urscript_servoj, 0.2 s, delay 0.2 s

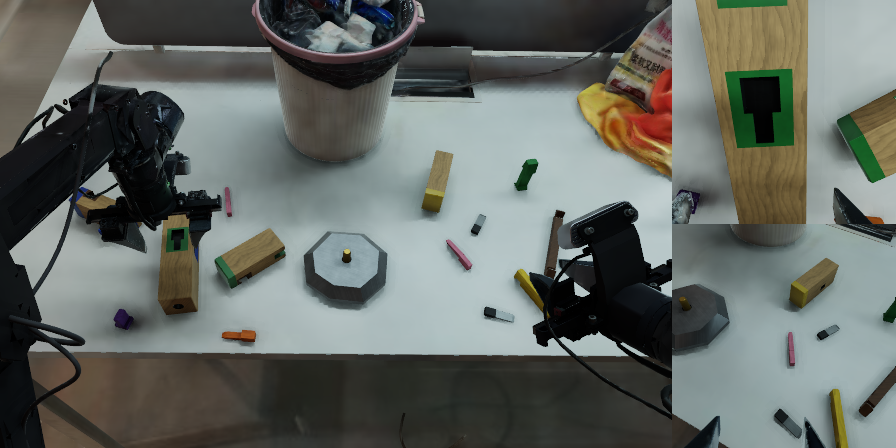R joints 2 53 47 -29 -20 -14, 307 -224 213, 72 38 -58, 47 -88 0, 38. L joints -7 119 103 -74 -1 -17, 398 266 88, -2 0 -100, 19 -98 -1, 67. Camera -2 12 716, 58 2 -81, 6 -100 2
servoj([0.0393, 0.9326, 0.8257, -0.5113, -0.3564, -0.2512]) # right
rq_move(144) # right
servoj([-0.1149, 2.0753, 1.8063, -1.2859, -0.0120, -0.2903]) # left
rq_move(60) # left

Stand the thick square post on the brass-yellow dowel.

rq_move(142) # right
servoj([-0.1144, 2.0872, 1.7147, -1.1701, -0.0119, -0.2899]) # left
rq_move(56) # left
